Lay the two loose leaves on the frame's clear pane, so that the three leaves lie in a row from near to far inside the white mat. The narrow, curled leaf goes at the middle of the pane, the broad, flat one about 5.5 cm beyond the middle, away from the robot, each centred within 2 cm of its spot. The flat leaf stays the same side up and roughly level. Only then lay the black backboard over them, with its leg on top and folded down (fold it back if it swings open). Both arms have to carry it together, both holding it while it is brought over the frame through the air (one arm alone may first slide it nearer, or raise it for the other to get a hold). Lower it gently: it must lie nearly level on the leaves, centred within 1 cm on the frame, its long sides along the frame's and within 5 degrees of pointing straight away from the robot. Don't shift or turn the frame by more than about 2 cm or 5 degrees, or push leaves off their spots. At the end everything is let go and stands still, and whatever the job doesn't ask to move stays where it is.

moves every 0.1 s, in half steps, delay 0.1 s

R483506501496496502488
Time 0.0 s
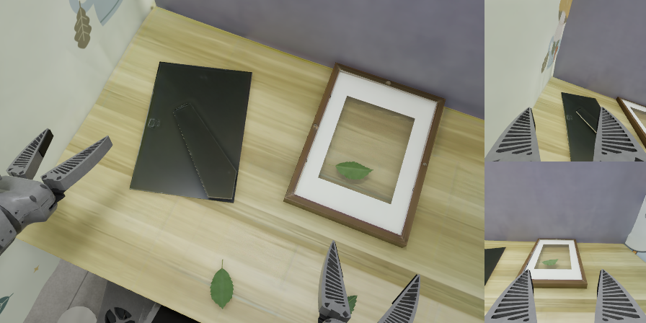C569 R549669273535540584593499462119e468624135 L425671324534541584593470477119e380625171

R468514502493494503488
R447524502488490503481
R436530503486488503488
R435530501486486503495
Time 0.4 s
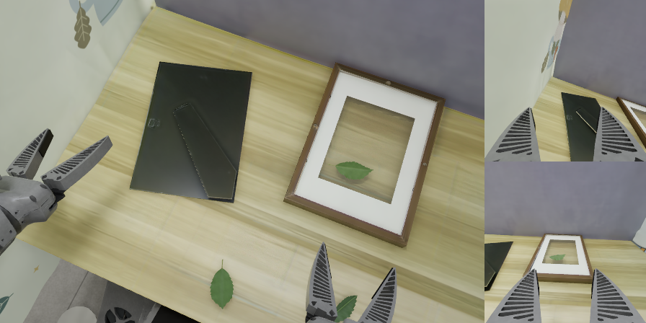C569 R541672273530545584594499467096e470623133 L425671324534541584593470477119e380625171

R437530500486486503488
R434532501484488504488
R432530504486488503495
R456518503492492501500
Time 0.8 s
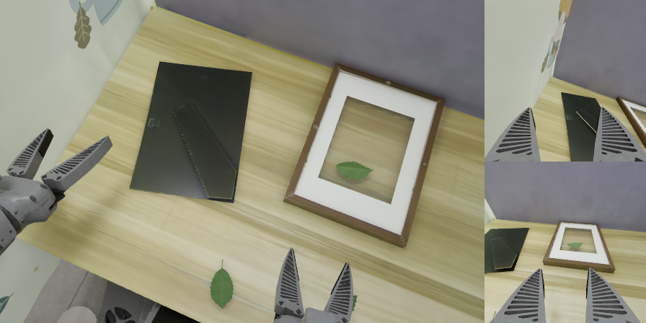C569 R527678274521555581597499476079e474623131 L425671324534541584593470477119e380625171

R458518502492492501488
R443524504488488503488
R435528505486486503494
R460516503492492501500
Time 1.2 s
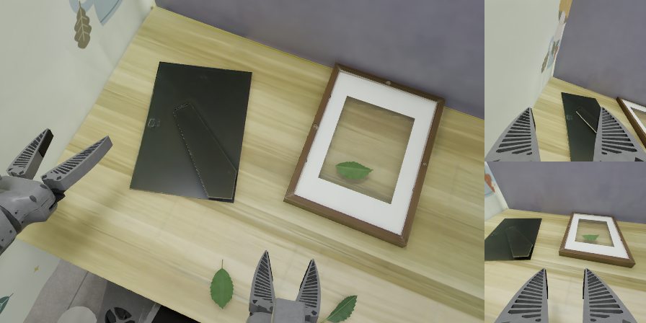C569 R516683274514561578599500483066e479626130 L425671324534541584593470477119e380625171

R460516503494492500494
R445526503490490502494
R439532504487488501500
R465520504491494499500
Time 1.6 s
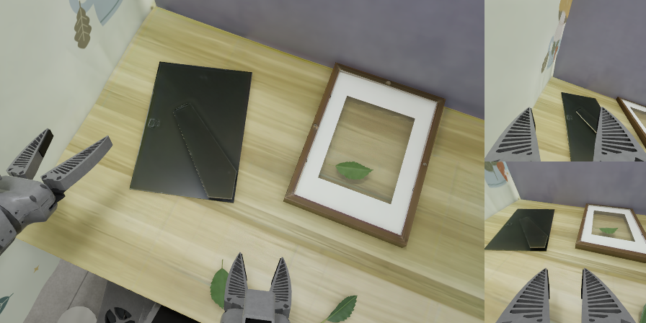C569 R503688275506567574600501491060e483633133 L425671324534541584593470477119e380625171

R472518505496496500500e496518517
R465524504496496500500e489510511
R462526503494496502500
R475522502496496502500
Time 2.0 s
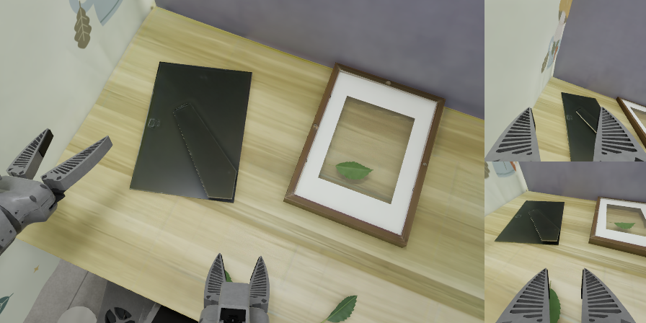C569 R497692276504570572600501494060e483636136 L425671324534541584593470477119e380625171

R484514502
R482512503
R487510505499500498500
R490510502e483498507
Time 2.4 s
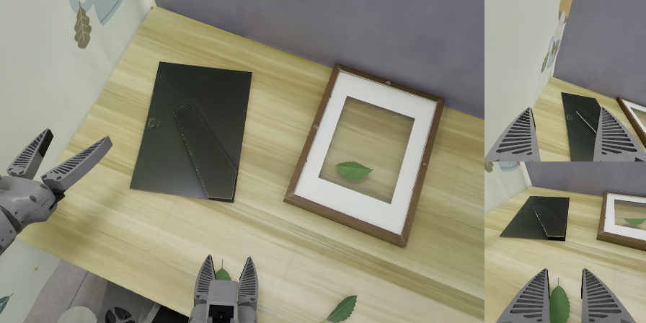C569 R493695276502571571600502495060e483637137 L425671324534541584593470477119e380625171

R494508502e480496504
R487506501499498503500
R490506502
R494508500
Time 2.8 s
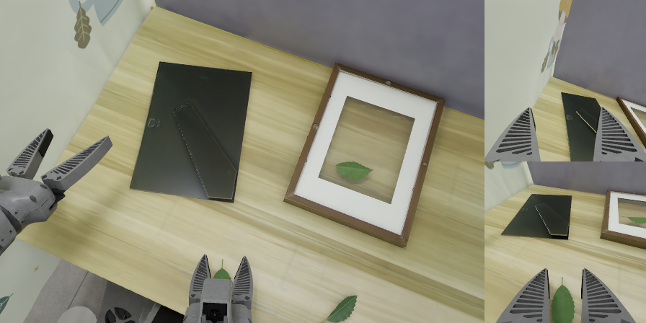C569 R491696276502571570600501496060e481637137 L425671324534541584593470477119e380625171

R494508500e481492501
R494502502e479490502
R494500500
hold
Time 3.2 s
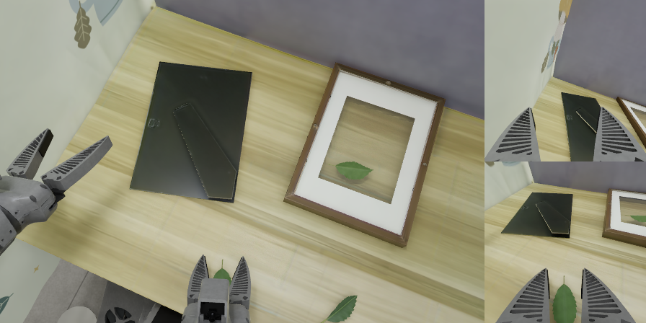C569 R490698276502572570600501496060e479636137 L425671324534541584593470477119e380625171

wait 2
R498504501500500500495
R498508501500500500495
R500508500500500500494
R502510499500500500494
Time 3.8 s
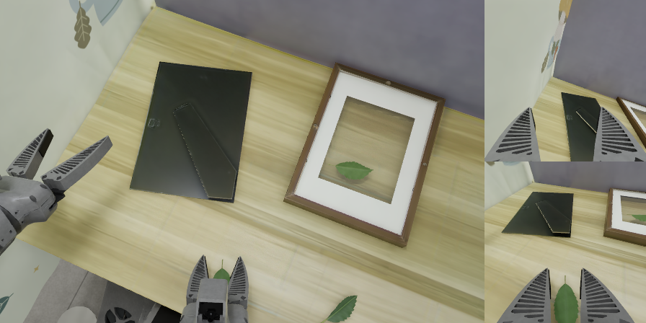C569 R490699276502572570600501496055e478635137 L425671324534541584593470477119e380625171

R499510498500500500494e485490500
R497510499500500500494e482488499
R499510498500502500494
R502510499500500500494
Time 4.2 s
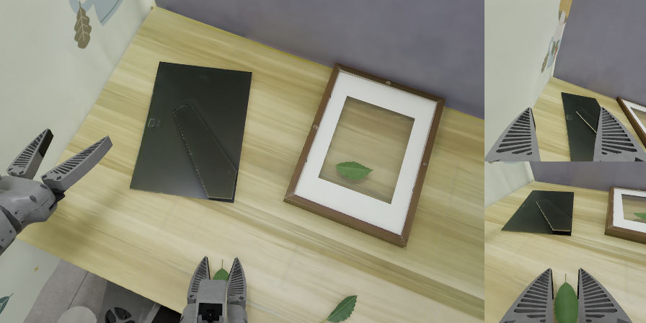C569 R489701276502571570600502496043e476634137 L425671324534541584593470477119e380625171

R504510498500500500494
R500508500500500500494
R500508500500500500494
R503506501500502500494
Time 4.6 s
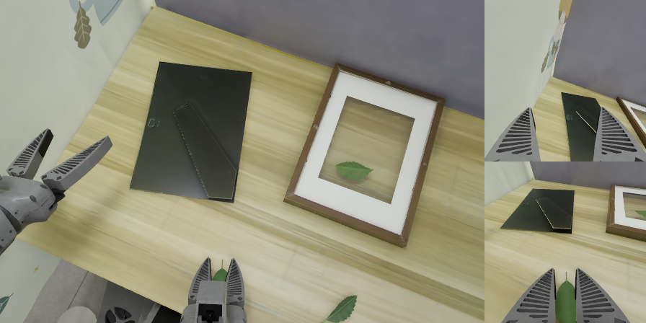C569 R489702276501572570600501496035e476633137 L425671324534541584593470477119e380625171

R504506498500502500494
R502506499500500500494
R502506499500500500495
R501504502e488496503
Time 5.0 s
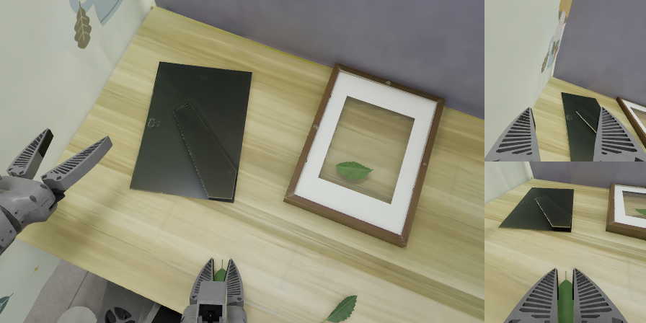C569 R489703276502572570600501496026e475633137 L425671324534541584593470477119e380625171

R503504501e488494503
R504504498
R504504498
R504504498
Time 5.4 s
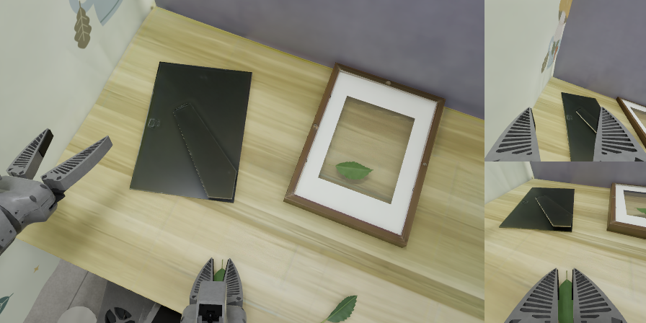C569 R489704276501571570600502496024e474632137 L425671324534541584593470477119e380625171

R504504500
R504504500
R504504500
R502504499
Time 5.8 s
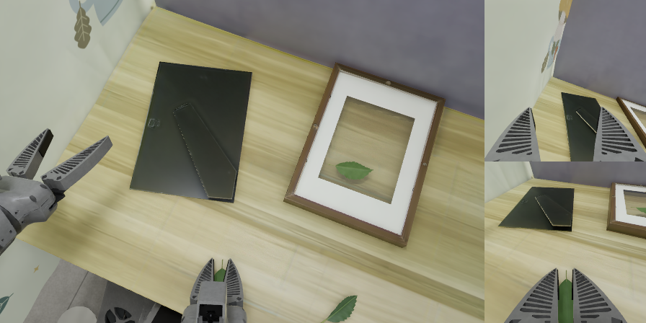C569 R489704276502571570600502496024e474632137 L425671324534541584593470477119e380625171

R500500500
hold
hold
hold
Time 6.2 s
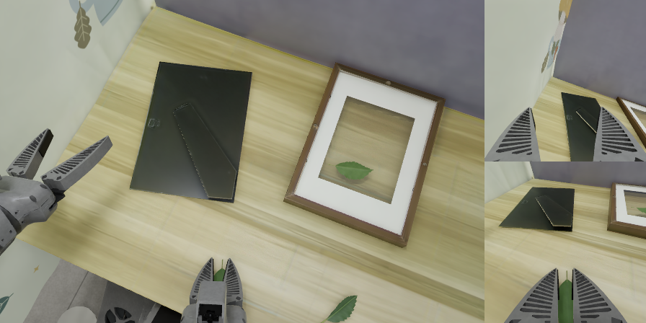C569 R489704276501571570600502496024e474632137 L425671324534541584593470477119e380625171

R502500499500500500495
R502498499500500500495
R502498499500500500494
R502500499500500500494
R500500500500500500494
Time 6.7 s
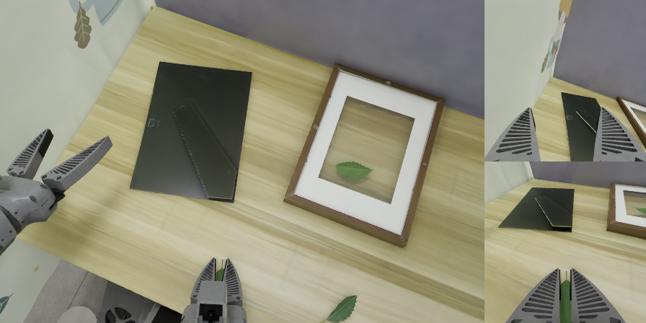C569 R489704276502571570600502496016e474632137 L425671324534541584593470477119e380625171

R500500500500500500495
R500500500500500500495
R500500500500500500495
R500500500500500500495
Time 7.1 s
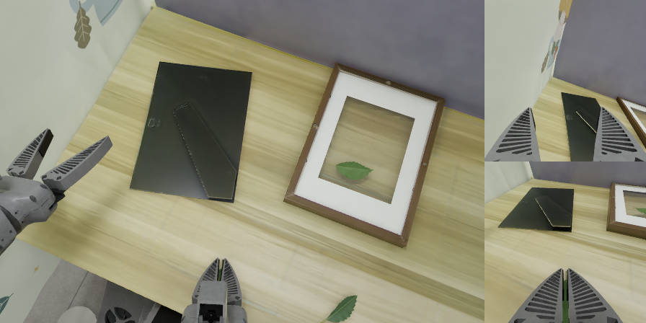C569 R489704276502571570600502496004e474632137 L425671324534541584593470477119e380625171

hold
hold
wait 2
R500486500
R500472500
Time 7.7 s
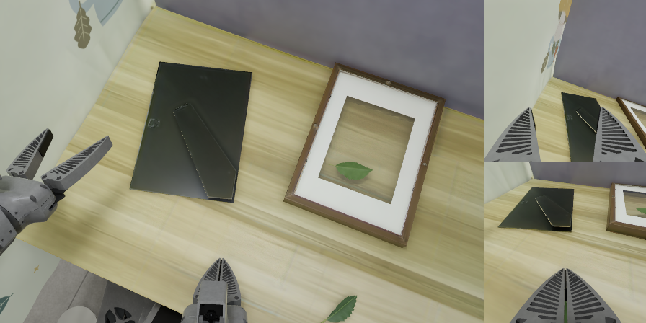C569 R489704276502571570600502496000e474632137 L425671324534541584593470477119e380625171

R501448502
R501432502
R501456502
R501486502e493498503
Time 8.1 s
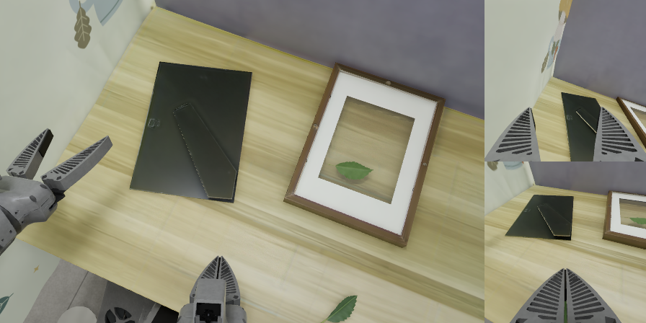C569 R489694276502571570600502496000e475633137 L425671324534541584593470477119e380625171

Re489492500
R496498502
R497498503
R499496503
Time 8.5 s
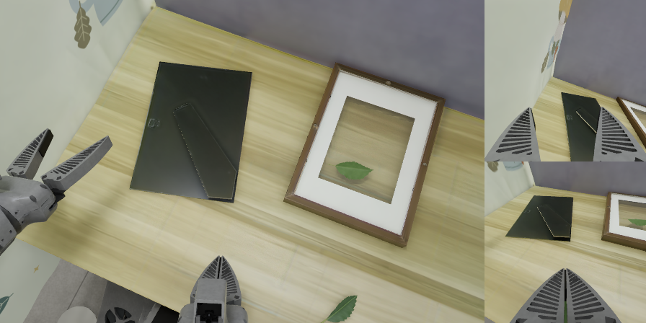C569 R490693276502572570600502496000e475633137 L425671324534541584593470477119e380625171

R499498503
hold
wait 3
R508496510502492499500
R517492521501484497500
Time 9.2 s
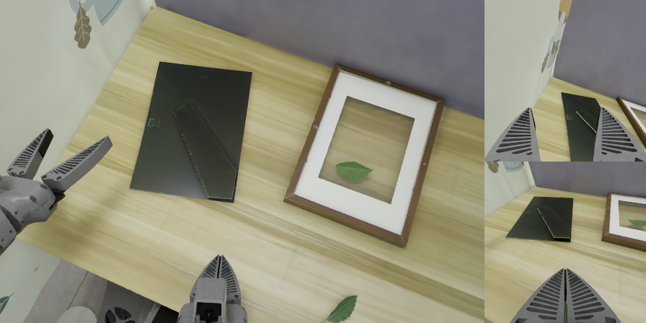C569 R489693276501571570600502497000e476635139 L425671324534541584593470477119e380625171

R534488536502472495500
R548482549504464494500e599606578
R549478556506460493500e608594588
R551480557506462493500
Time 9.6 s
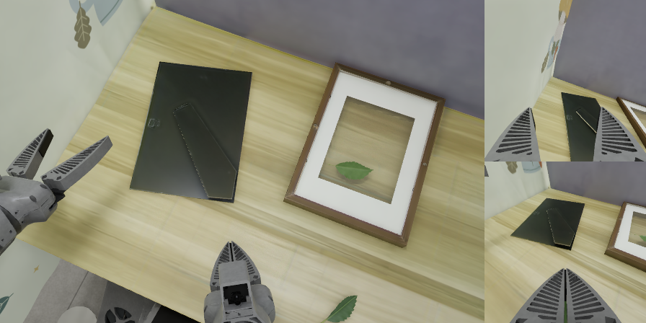C569 R496691283487570570598500519000e491650149 L425671324534541584593470477119e380625171

R551482557504464494500
R550480559506464493500
R536484541506478493500
R536492541503488497500
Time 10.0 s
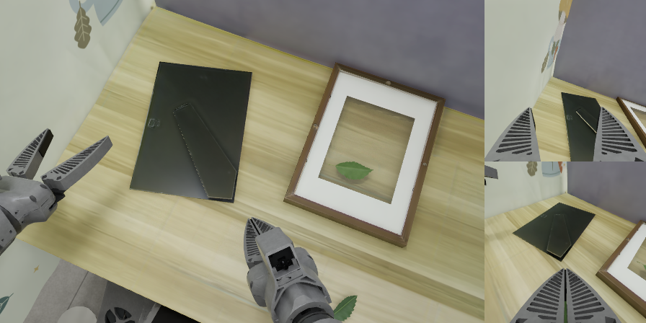C569 R505689293472569566591497542000e512661166 L425671324534541584593470477119e380625171

R544496549502488499500
R557494559503486497500
R555494560503488497500
R557494561503490497500
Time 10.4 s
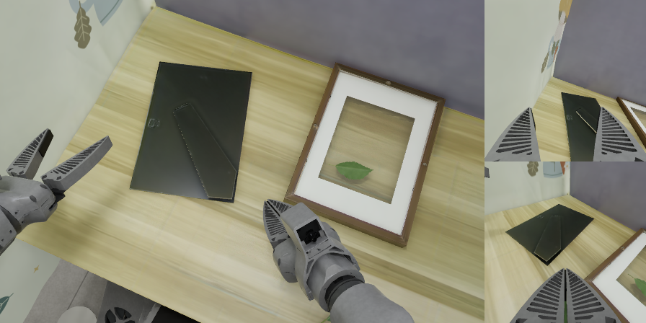C569 R513689302466569564586496551000e522663176 L425671324534541584593470477119e380625171

R556494561503490497500e579486554
R542492543503494497500e571482531
R552494541502494495500
R553498550501492497500
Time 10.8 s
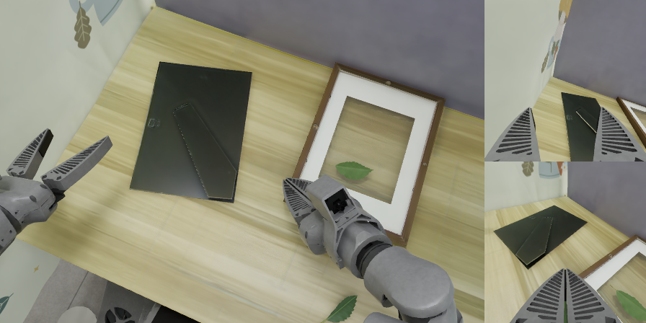C569 R522689313462569562582495557000e535661187 L425671324534541584593470477119e380625171

R557496559503490497500
R536492541503492497500e555474529
R539492542504494498500e560468529
R555498549500492496500
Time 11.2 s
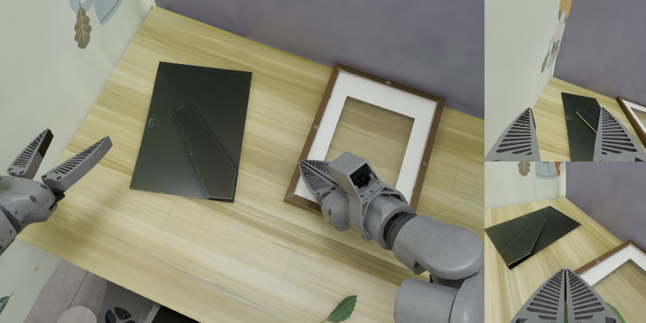C569 R529689321458568560579494561000e542658195 L425671324534541584593470477119e380625171

R561494559502490495500
R544486544504494498500
R542488543504494498500e541468537
R544494549502490499500e546460548
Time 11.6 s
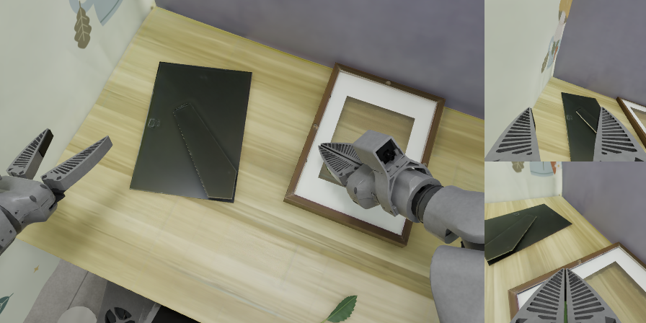C569 R537690329456568558575493566000e550653204 L425671324534541584593470477119e380625171

R571488562502492495500
R547484546503496497500
R543484547506496498500
R543496552502490499500e525460561
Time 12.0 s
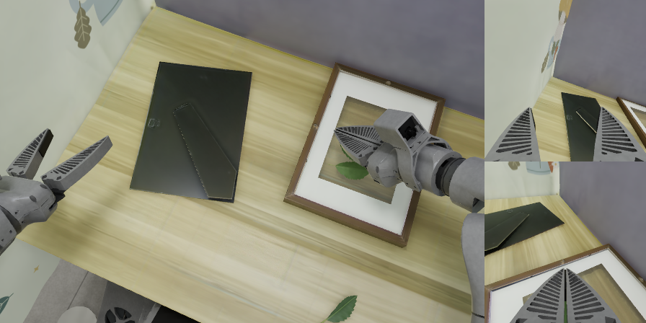C569 R546690338453569556571492570000e556647214 L425671324534541584593470477119e380625171

R554490562504490498500e526448578
R555474549507496497500
R539492542506496498500
R535522544502492499500
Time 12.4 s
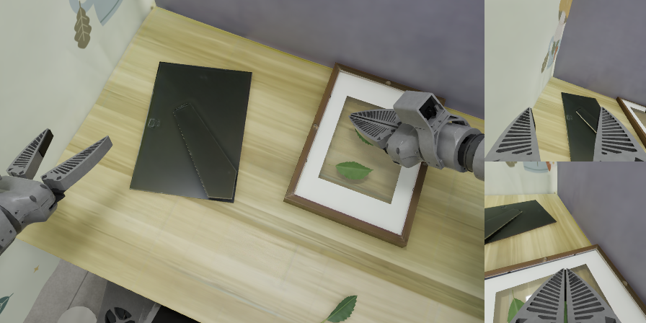C569 R555692346451569553567491574000e558640225 L425671324534541584593470477119e380625171

R530514542503492501500
R516504534504496500500e497466551
R511510526e498472538
R520500518504500498506
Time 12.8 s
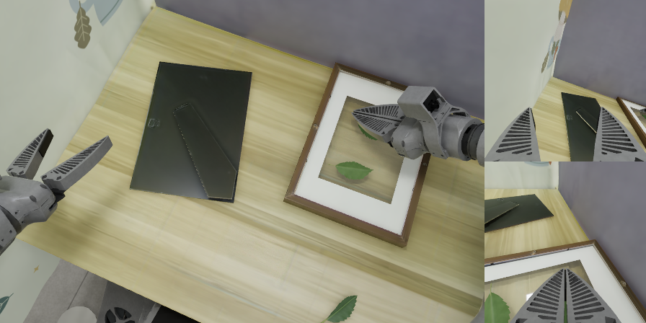C569 R558698352448569551563491577000e556636237 L425671324534541584593470477119e380625171

R508498510502500499506
R502496504500500500514
R502496504500500500513
R503490501500500500517
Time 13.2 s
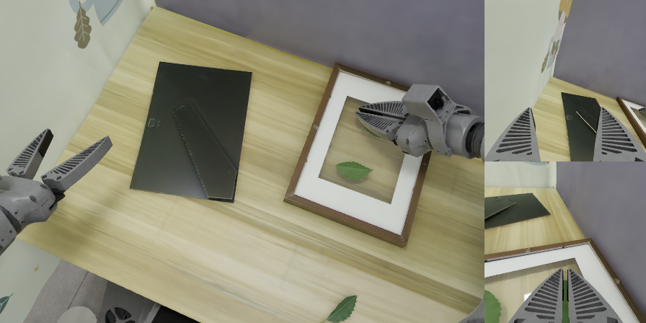C569 R560698353448569551563490577012e556634239 L425671324534541584593470477119e380625171

R503484501502500499512e522490485
R509462496500500500533e534484473
R527434493501502497528
R524436495502504499514
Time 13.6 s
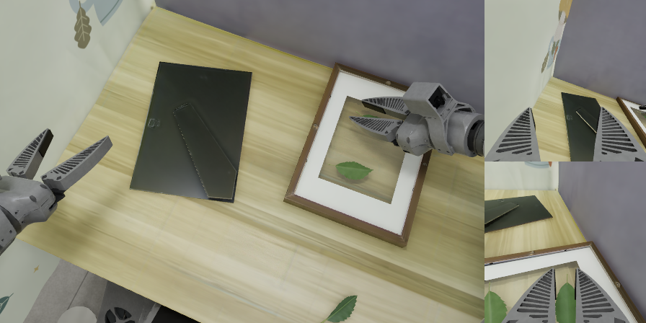C569 R559694352447568551562490578041e559632237 L425671324534541584593470477119e380625171

R518452492
R512478493
R508490499
R504494500
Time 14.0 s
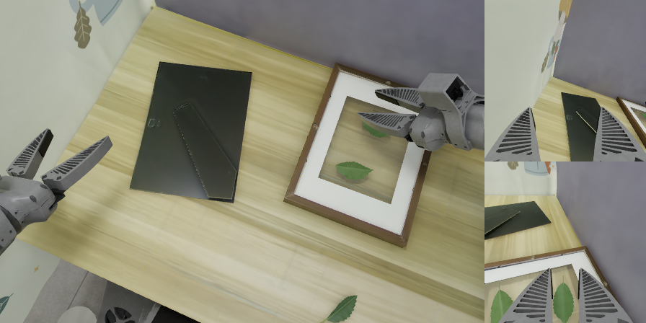C569 R562687351448568551563490577048e562630234 L425671324534541584593470477119e380625171

R503494501
R503494501
R505496502
R503498501
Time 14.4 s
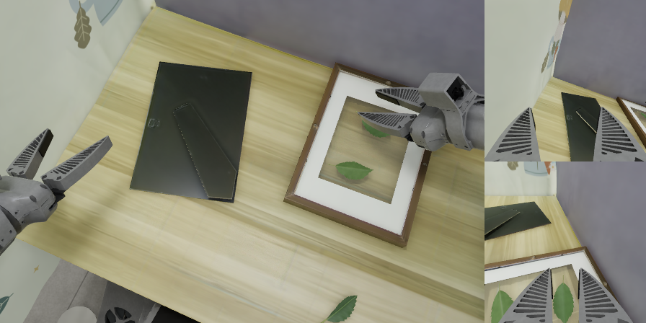C569 R562686351448568552563490577048e563630233 L425671324534541584593470477119e380625171

hold
R501496502
hold
hold
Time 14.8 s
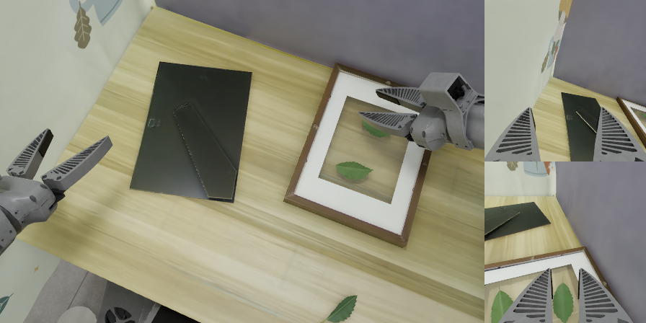C569 R562686351448568552563490577048e563630233 L425671324534541584593470477119e380625171

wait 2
R498500484499494498500
R493502468498488496500
R489504448497480493500
R484508431494476492500
R488508434496478491500e528482467
